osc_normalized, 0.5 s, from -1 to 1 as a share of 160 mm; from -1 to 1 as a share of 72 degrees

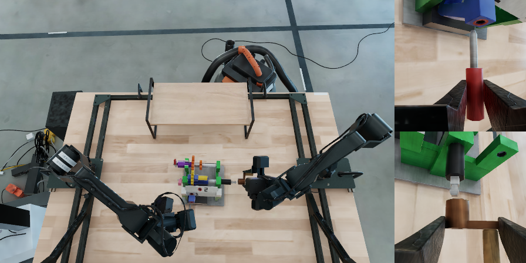R -46 -171 101, 37 59 -71, 90 -4 44, 48. L -192 45 106, 23 -64 -73, 4 -75 66, 15. Camera -295 -10 1042, 43 2 -90, 0 -100 -2

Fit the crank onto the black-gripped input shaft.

[0.001, -0.001, -0.002, 0.000, 0.000, 0.000, 0.10, -0.001, -0.028, 0.017, -0.018, 0.015, 0.024, 1.00]
